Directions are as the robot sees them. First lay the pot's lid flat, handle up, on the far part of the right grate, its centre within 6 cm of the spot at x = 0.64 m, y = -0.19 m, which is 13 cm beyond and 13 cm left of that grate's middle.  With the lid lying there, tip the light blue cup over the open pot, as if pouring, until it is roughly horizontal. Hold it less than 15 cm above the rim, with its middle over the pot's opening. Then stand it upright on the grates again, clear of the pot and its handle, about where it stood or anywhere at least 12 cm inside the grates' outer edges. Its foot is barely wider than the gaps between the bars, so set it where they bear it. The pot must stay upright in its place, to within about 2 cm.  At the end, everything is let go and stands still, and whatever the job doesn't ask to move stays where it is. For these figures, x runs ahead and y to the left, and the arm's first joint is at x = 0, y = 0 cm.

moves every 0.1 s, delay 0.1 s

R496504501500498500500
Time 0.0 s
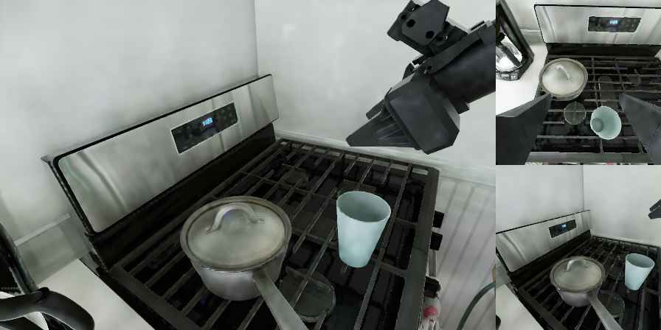C529 R534534334437564545557498582085

R491506502500496500500
R480516506500492500491
R471522508500489501491
R460532511499485500486
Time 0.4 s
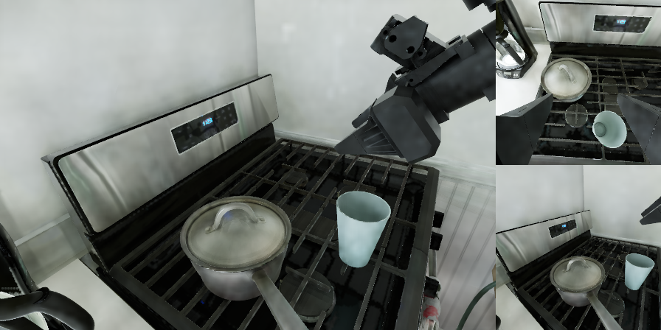C529 R527540336433564538548499587071

R454537512499482500495
R452538513500481500484
R452539513500481500500
R458533511500483501486
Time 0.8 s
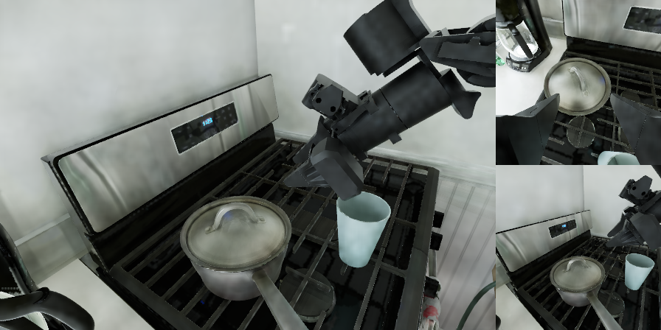C529 R508556341426564519525501597050

R465528510500486501500
R476518507500490501493
R485511505500494500500
R494504502
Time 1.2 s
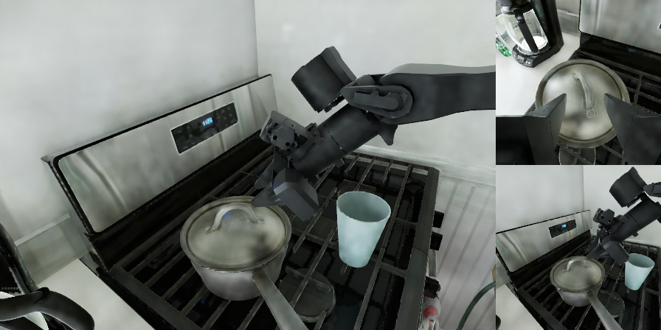C529 R498565344423564507511502599046

R497499501
hold
hold
hold
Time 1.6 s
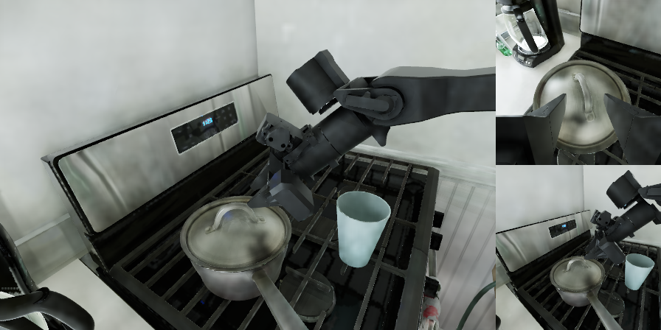C529 R497565344423564507510502599046

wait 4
R495506500
R490511501500499500500
R481519502500498500493
R474525503500497500493
R478521502500497500493
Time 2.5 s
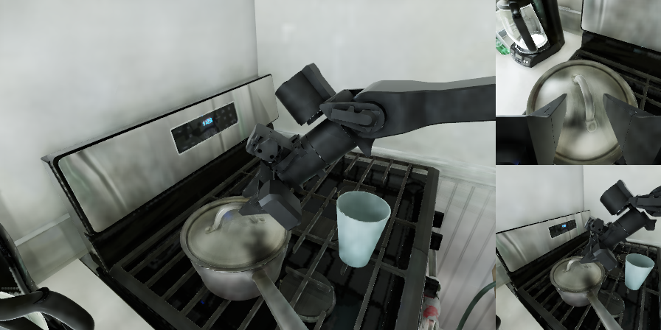C529 R490572344423564505508502600034

R486515502
R494506502500499500461
R497501501500500500462
R499498501500500501478
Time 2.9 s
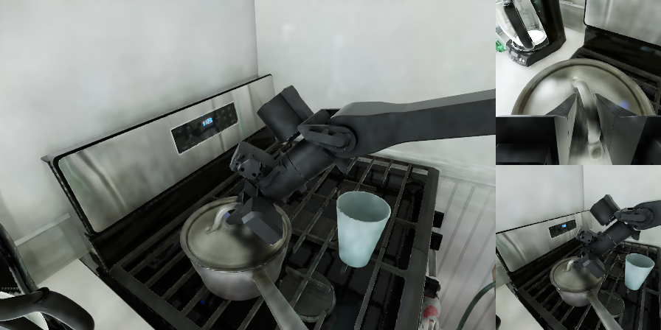C529 R487576345423564503505502600006

R500499500500500500494
R500499500500500500495
R500498501501500501495
hold
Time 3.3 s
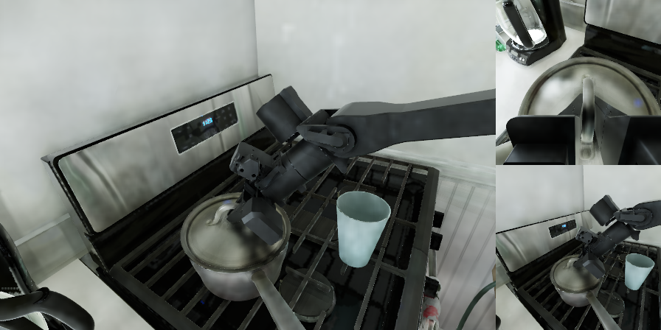C529 R487577345424565503506502600005

hold
hold
hold
R500493500
R500487500
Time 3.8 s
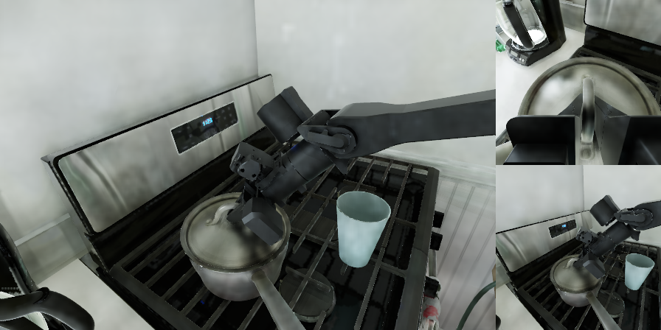C529 R487576345423564503506502600005

R501474507500502500495
R504464513499505500495
R510476536499512500495
R515495555499517500495
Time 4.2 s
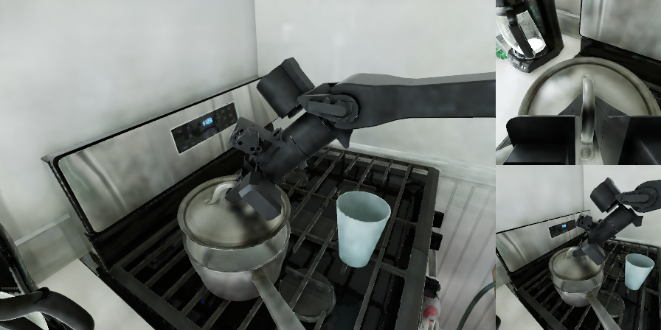C529 R488564350423564508512502599005

R517509565499520500495
R517509564499520500495
R516505563500519501495
R517506564500519500495
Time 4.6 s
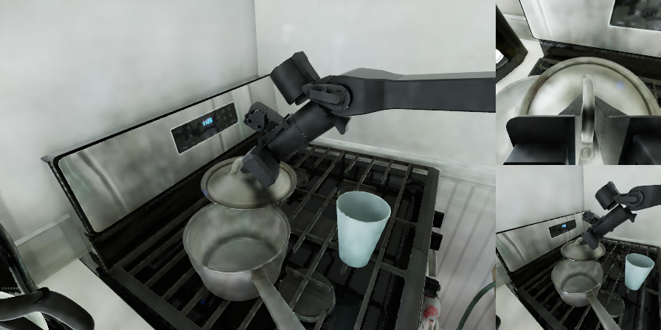C529 R495568376429564528539503592005

R518512563499519500495
R517515561499519500495
R515529555499516500495
R514542550500513500495
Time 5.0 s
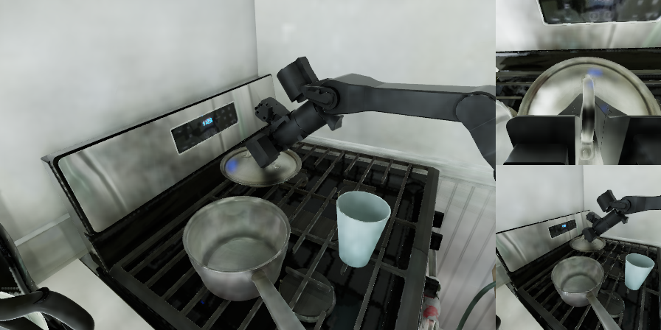C529 R502575401439565545561503579005

R510551535500508501495
R507554524499504501495
R504542513
R503530508
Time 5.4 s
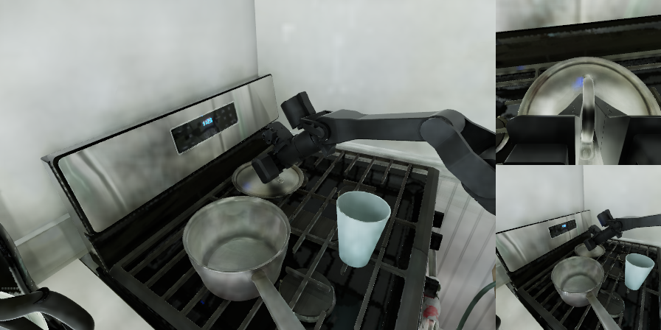C529 R505596411441565548566505575005

R501517503
R499512501
R500507500
R500502500
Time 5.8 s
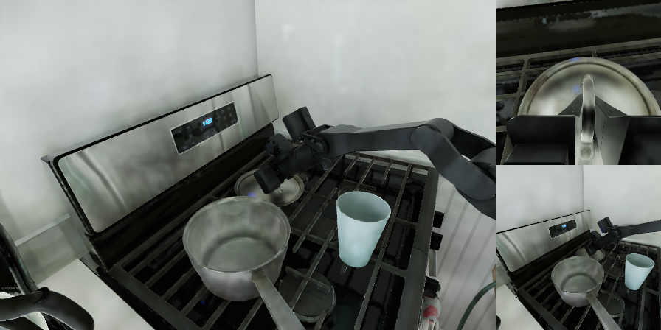C529 R506601412441565548567505574005

hold
hold
R500501499500500499540
R501501499500500499540
R504494497500500500540
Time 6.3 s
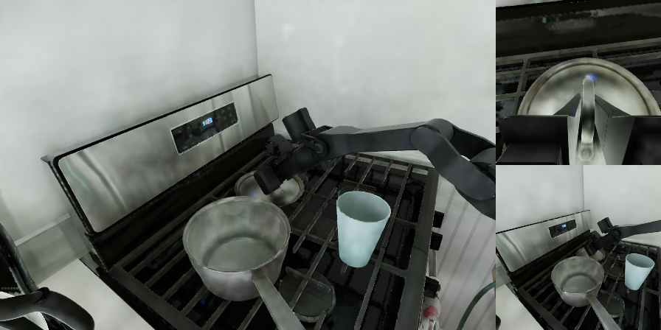C529 R505601412441565548567505575022

R507491495500500500540
R514478487500501500534
R519469479500501500524
R522462461502502501500
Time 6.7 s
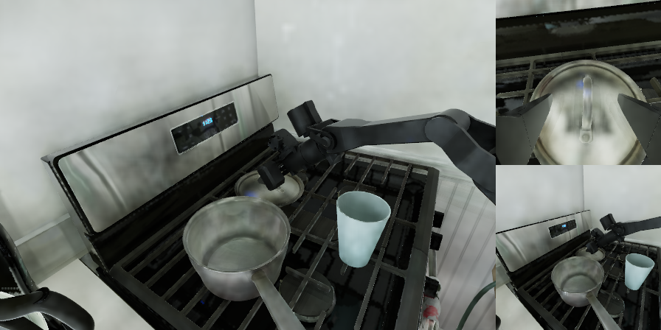C529 R510592407441564549567504574086

R522463448504503502500
R521466440505504503500
R521465438506505503500
R527473438505505503500
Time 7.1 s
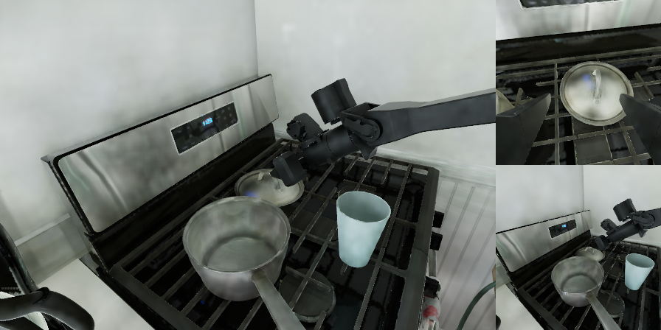C529 R518576385441558556570502571086

R532476438505504503500
R540486441504502503500
R545493442504501502500
R549500445503501503500
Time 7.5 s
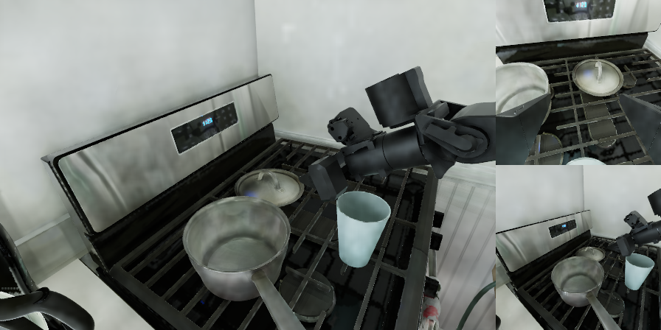C529 R533567361440552562572500569086

R549504446503501503500
R544509455
R537512461501500501500
R525509474
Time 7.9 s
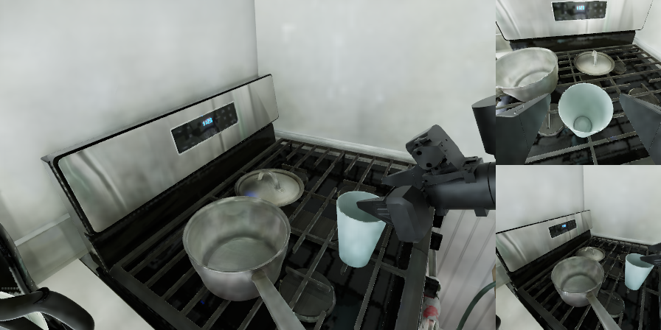C529 R551568342439547564573500569086

R515508484
R507504493
R503503498
hold
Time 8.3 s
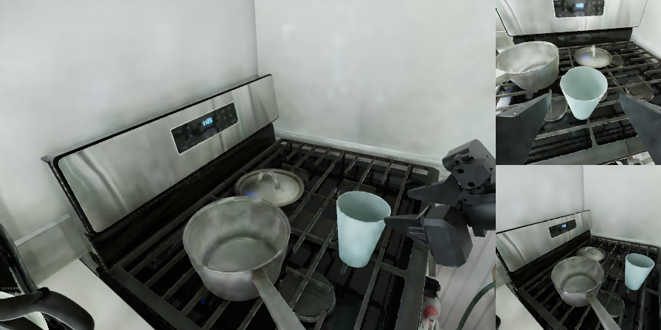C529 R555570338439546564573500569086

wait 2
R499505500501500501500
R499511501
R497523504503500502500
R495532506504500503500
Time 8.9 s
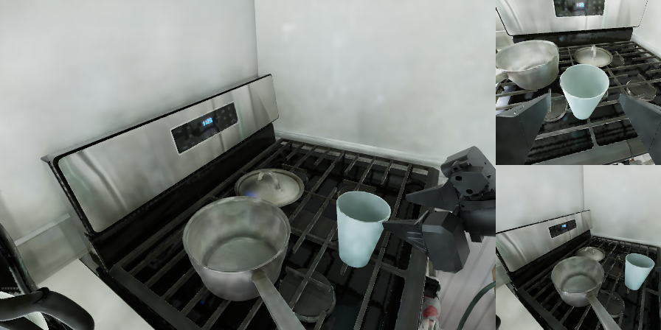C529 R554574339438544565573500569086

R492542509504500504500
R489543512504500504500
R484533517503500503500
R481520522
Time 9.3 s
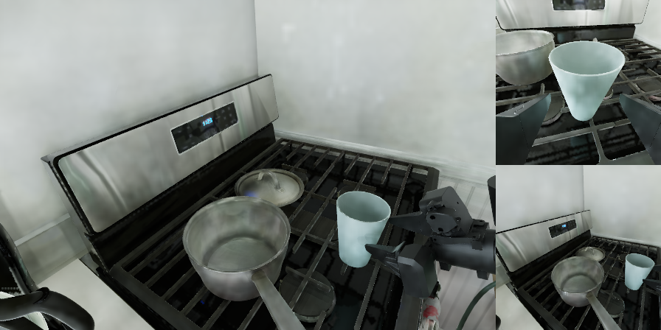C529 R550590343436538567573500569086

R483509518
R488505512
R495503506
R499501502
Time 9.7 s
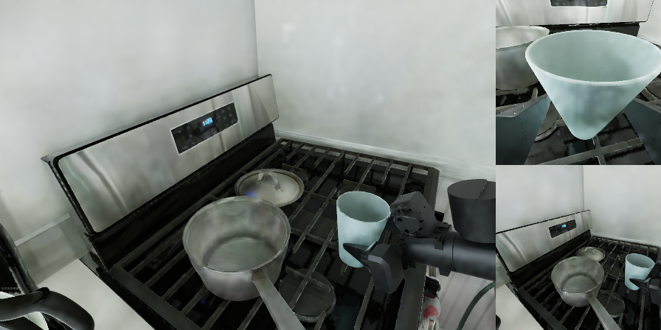C529 R545593349436537568573500569086

R500500500500500500460
R500500500500500500460
R500500500500500500460
R500500500500500500460
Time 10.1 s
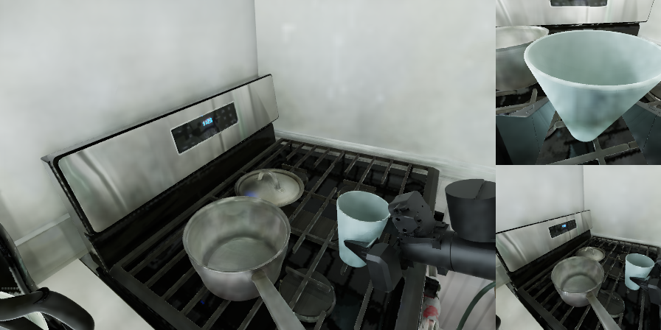C529 R545593349436537568573500569070

R500500500500500500460
R500500500500500500460
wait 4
R499494500
R498488500
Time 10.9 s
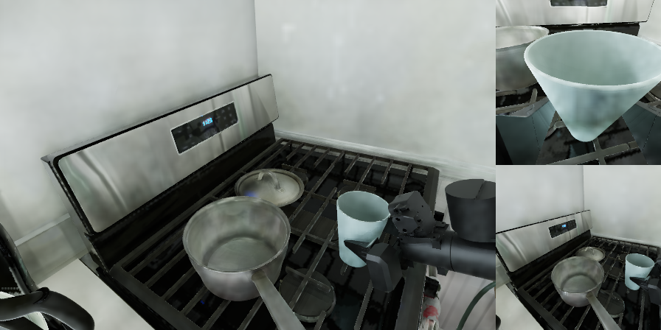C529 R545593349436537567573500569069

R496472500
R495458500
R490443500501500500490
R486437499501498499490
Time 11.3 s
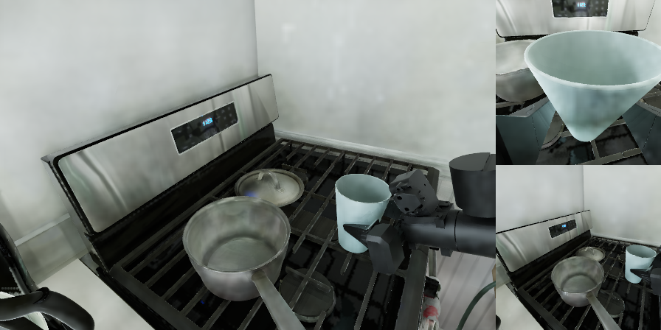C529 R542578349436537567572500569069

R471440498505494496490
R459449498509490492490
R445467497513485488490
R440482498514483487490
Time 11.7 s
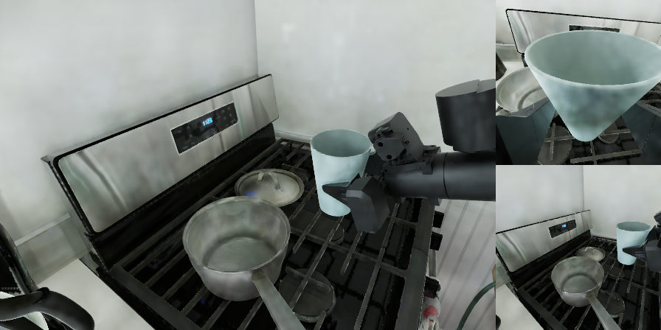C529 R527557348431536563562486577069

R441492497519481484490
R445494496525479481490
R457499497530479477490
R467499498534479476490
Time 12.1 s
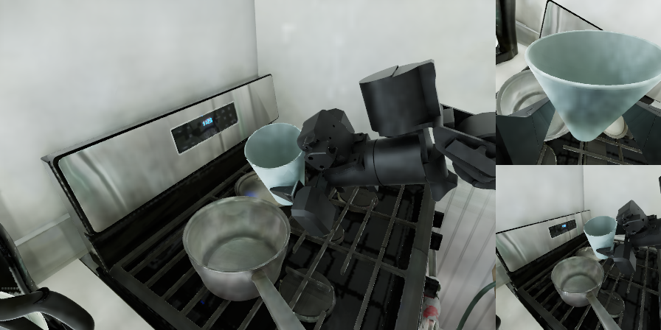C529 R505556347424537553530448580069

R475501498535481477490
R479501499535482478490
R481501499535482478490
R481499499535482479490
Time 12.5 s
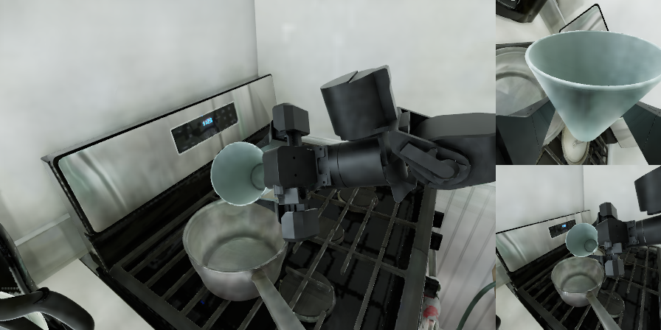C529 R496557346421537549489413548069

R482501499532484481490
R483502499529485482490
R488501500520490487490
R493500499513493493490
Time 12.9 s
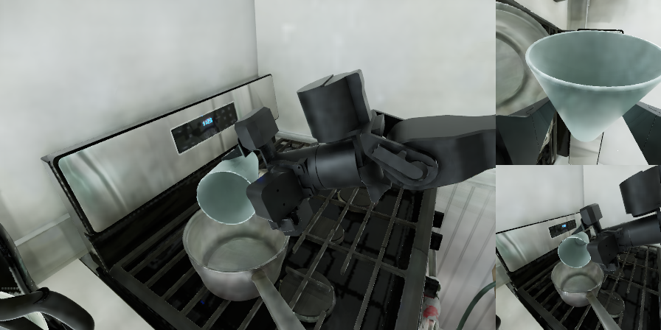C529 R490558346420537546461408506069

R497500499505497497490
hold
hold
hold
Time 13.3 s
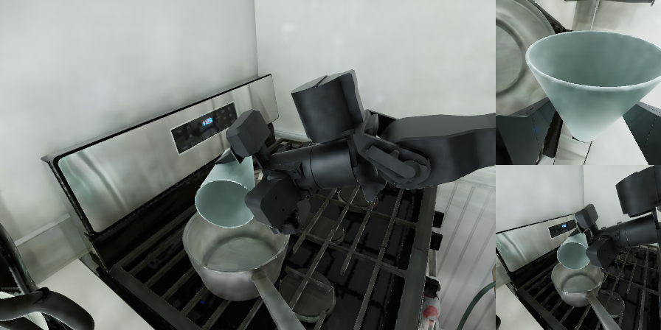C529 R489558345419538546459409502069

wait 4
R501500501497502503490
R503500501493504505490
R509500501484508509490
R513498501477511513490
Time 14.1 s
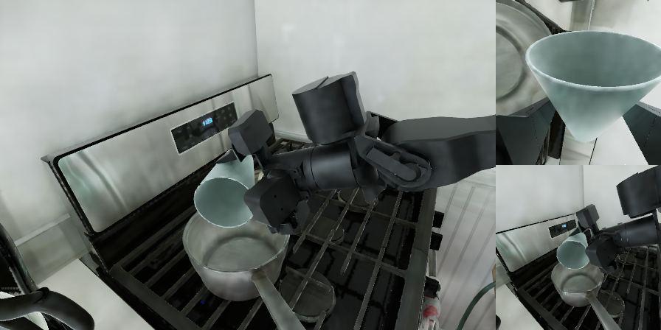C529 R490558345419537546465407513069

R517498501471515518490
R519499502468517520490
R519500502466517521490
R519498502466517521490
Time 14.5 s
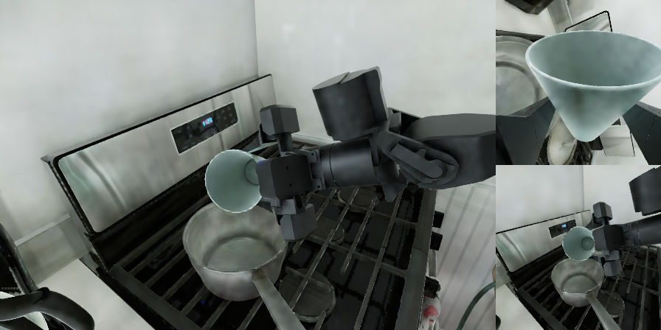C529 R497557347421537550497417556069

R522500502466518521490
R524499502466519523490
R534502504468520522490
R543503504471520521490
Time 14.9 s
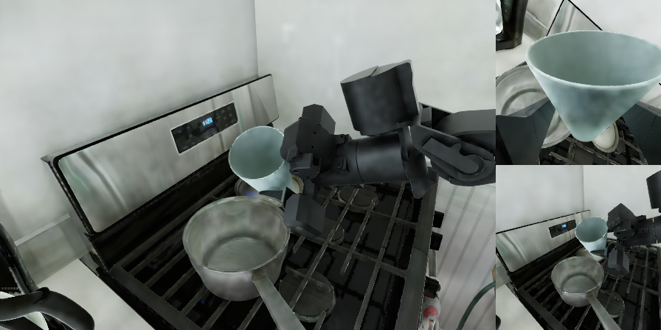C529 R507556348424537554537457582069

R554506506477520518490
R560508506482519516490
R558521505486517512490
R554531505488515511490
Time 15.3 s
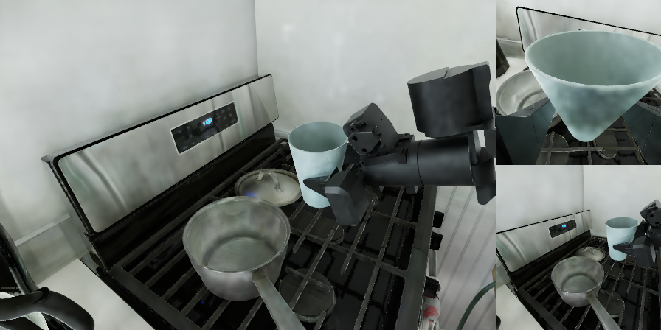C529 R531559350433537564565489575069

R540549504492509507490
R528559502496505505490
R516559500
R510553500
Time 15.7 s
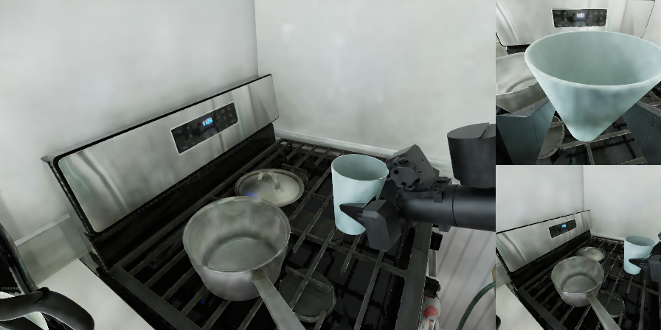C529 R544580351436537568573500568069

R504538499
R503526500
R501516500
R501512500
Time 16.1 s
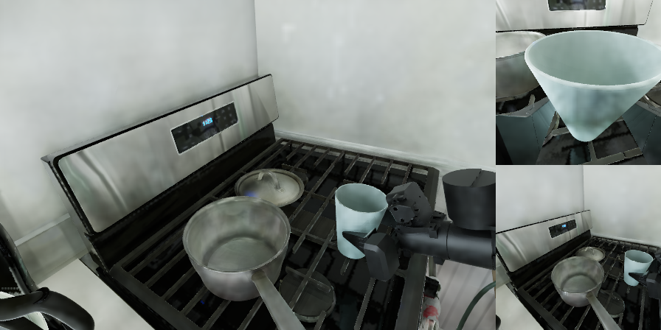C529 R545592352436536568573501568069

R500506500
R500503499
hold
hold
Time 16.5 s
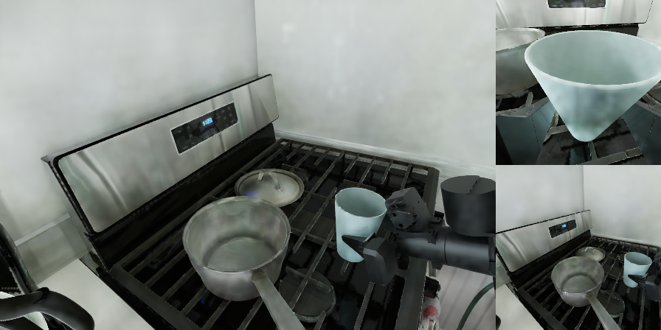C529 R545593351436536568573501568069

hold
R500501499500500499517
R501502500500500499517
R501501499500500500516
R502501498
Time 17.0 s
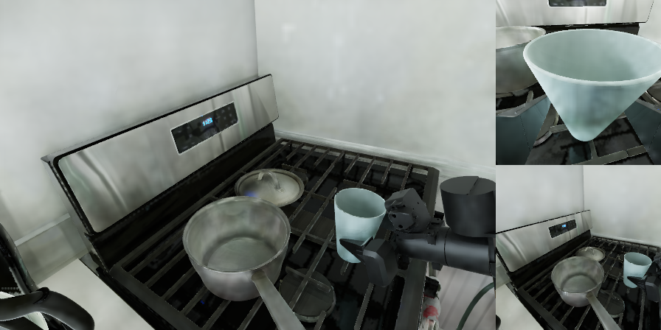C529 R545594351436537568573500568088

R505498495
R508497491
R516491483499500499500
R523485475
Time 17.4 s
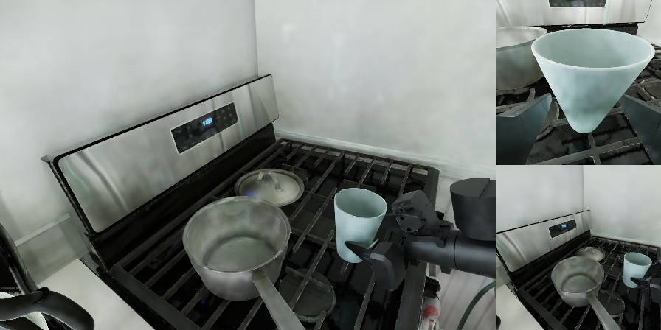C529 R548591348436536568573500568085

R522475477497500497500
R517469482494500495500
R510472489495500495500
R506482494497500497500
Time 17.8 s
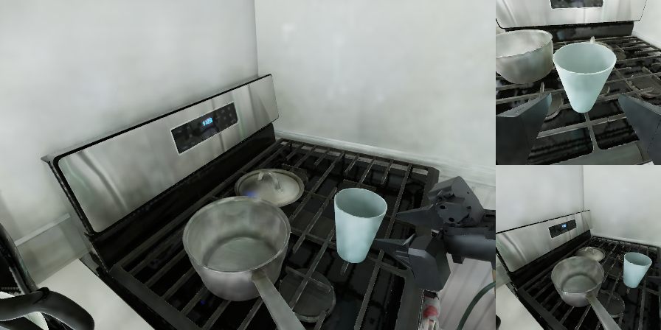C529 R556582340439545565573501568085

R502492497
R501496499
hold
hold
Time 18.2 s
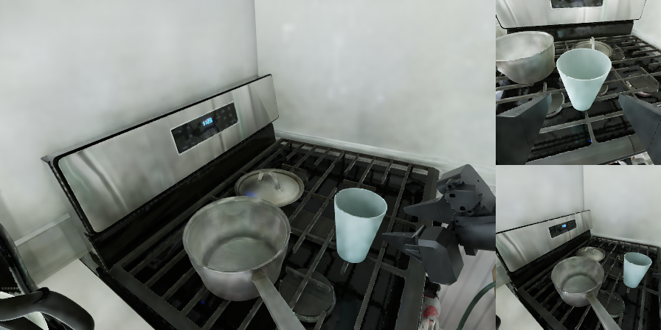C529 R556579339439546565573501568085

hold
hold
hold
hold
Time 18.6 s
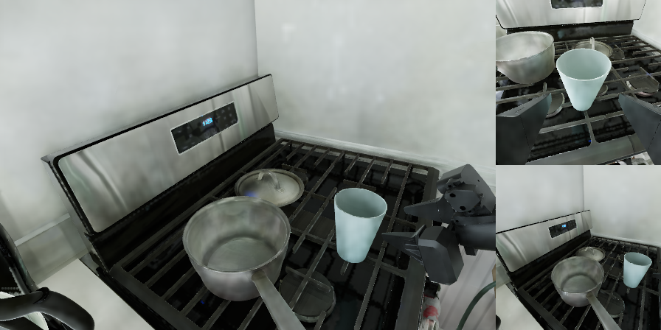C529 R556579339439546565573501568085

hold
hold
hold
hold
